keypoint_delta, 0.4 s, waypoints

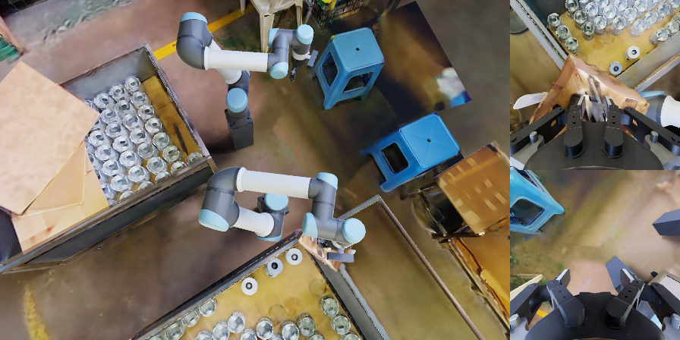R 209 1320 860, -2 100 -2, -37 -2 -93, 85. L 304 1220 -18, -6 98 -19, -99 -4 10, 33. Camera 1809, 0 97 25, 100 0 0

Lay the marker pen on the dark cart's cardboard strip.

R500500500 L501591502497494477496493473
